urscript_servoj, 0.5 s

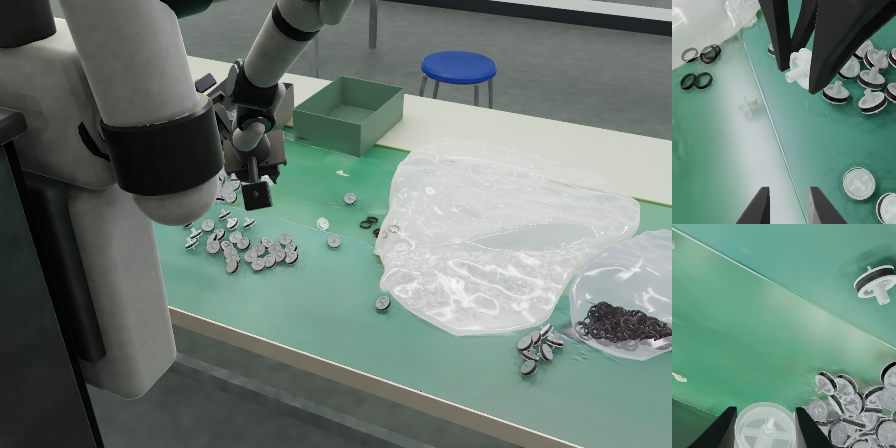R joints -91 8 -114 -88 -55 -7 -35, 435 23 113, 50 6 -86, -43 88 -19, 21. L joints -38 40 -45 -63 24 -40 -76, 470 112 141, -16 -86 -49, -91 31 -26, 14. Camera -441 -506 692, 76 34 -55, 41 -91 0
servoj([-1.5813, 0.1385, -1.9883, -1.5284, -0.9583, -0.1200, -0.6183]) # right
rq_move(195) # right
servoj([-0.6620, 0.6955, -0.7861, -1.0962, 0.4222, -0.6981, -1.3330]) # left
rq_move(214) # left

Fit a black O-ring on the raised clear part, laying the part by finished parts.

servoj([-1.6094, 0.0767, -1.9882, -1.4226, -1.2617, -0.2725, -0.3455]) # right
rq_move(212) # right
servoj([-0.6602, 0.6931, -0.7877, -1.0969, 0.4180, -0.6973, -1.3246]) # left
rq_move(212) # left
